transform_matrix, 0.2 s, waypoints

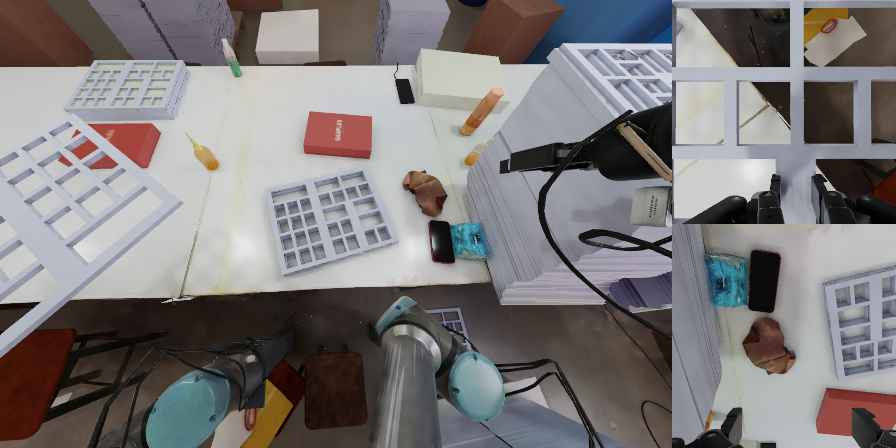R 374 -352 1159, 48 -3 -88, 2 100 -2, 87. L 236 589 1128, 0 0 -100, -77 64 0, 28. Camera 167 7 1436, 38 -5 -92, -6 -100 3
right matrix: -0.879 0.019 0.476 0.374 0.008 1.000 -0.025 -0.352 -0.476 -0.019 -0.879 1.159; gripper: 0.087
left matrix: -0.637 -0.771 -0.002 0.236 -0.771 0.637 0.004 0.589 -0.001 0.004 -1.000 1.128; gripper: 0.028

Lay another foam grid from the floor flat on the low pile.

left matrix: -0.702 -0.712 -0.002 0.282 -0.712 0.702 0.004 0.555 -0.002 0.004 -1.000 1.170; gripper: 0.000
